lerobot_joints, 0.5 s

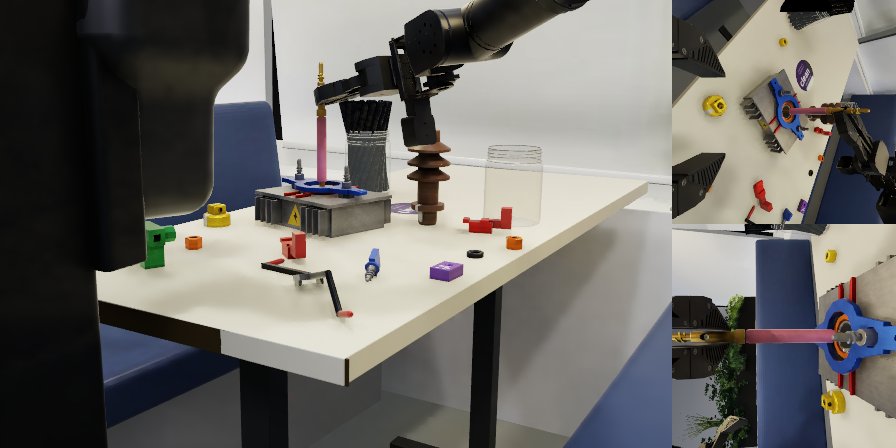R joints -96 -49 112 -106 99 3 -12, 483 66 229, 25 93 -25, -97 26 -1, 13. L joints -60 126 -78 -136 68 4 -36, 311 299 204, 47 -63 -61, -80 -59 -1, 84. Camera -680 -699 297, 83 53 -21, 54 -84 0
{"right_j1.pos": -95.6, "right_j2.pos": -49.3, "right_j3.pos": 112.0, "right_j4.pos": -106.3, "right_j5.pos": 99.2, "right_j6.pos": 3.0, "right_j7.pos": -12.2, "right_grip.pos": 12, "left_j1.pos": -59.7, "left_j2.pos": 126.5, "left_j3.pos": -78.3, "left_j4.pos": -136.5, "left_j5.pos": 67.9, "left_j6.pos": 3.5, "left_j7.pos": -36.3, "left_grip.pos": 78}

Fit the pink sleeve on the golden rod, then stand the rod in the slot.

{"right_j1.pos": -94.4, "right_j2.pos": -48.9, "right_j3.pos": 112.7, "right_j4.pos": -105.6, "right_j5.pos": 100.2, "right_j6.pos": 3.9, "right_j7.pos": -12.0, "right_grip.pos": 0, "left_j1.pos": -59.7, "left_j2.pos": 126.5, "left_j3.pos": -78.3, "left_j4.pos": -136.5, "left_j5.pos": 67.9, "left_j6.pos": 3.5, "left_j7.pos": -36.3, "left_grip.pos": 79}
